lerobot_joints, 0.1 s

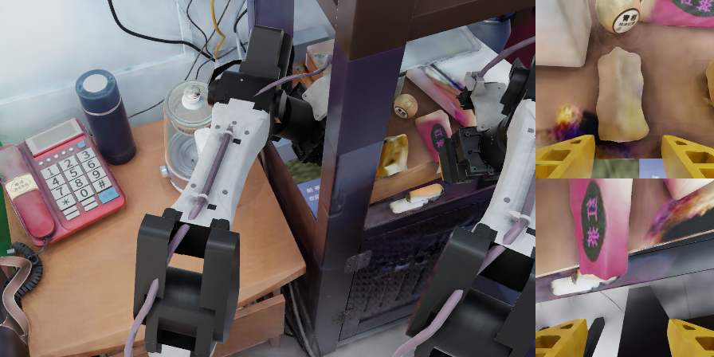R joints -47 94 92 -73 -13 -33, 263 -376 213, 34 -2 -94, -20 -98 -5, 50. L joints -33 128 120 -50 42 41, 393 -238 190, -2 -77 -64, -100 -2 7, 41. Camera -98 55 916, 52 -19 -83, -34 -94 0
{"right_j1.pos": -47.4, "right_j2.pos": 94.0, "right_j3.pos": 92.0, "right_j4.pos": -73.4, "right_j5.pos": -13.2, "right_j6.pos": -33.1, "right_grip.pos": 53, "left_j1.pos": -33.2, "left_j2.pos": 127.9, "left_j3.pos": 120.0, "left_j4.pos": -49.9, "left_j5.pos": 41.6, "left_j6.pos": 41.4, "left_grip.pos": 44}

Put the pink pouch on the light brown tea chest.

{"right_j1.pos": -50.4, "right_j2.pos": 91.1, "right_j3.pos": 96.6, "right_j4.pos": -76.5, "right_j5.pos": -16.2, "right_j6.pos": -38.2, "right_grip.pos": 54, "left_j1.pos": -30.2, "left_j2.pos": 121.6, "left_j3.pos": 117.0, "left_j4.pos": -48.8, "left_j5.pos": 41.7, "left_j6.pos": 40.4, "left_grip.pos": 45}
